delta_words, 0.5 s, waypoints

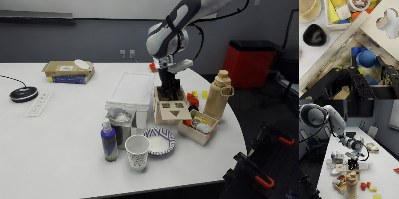R 128 484 706, 28 92 -29, -71 -1 -71, 35. Camera 592, 2 56 83, 100 -3 0

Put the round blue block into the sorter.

R left 11 up 47 away 9 tipaway 0 close 1
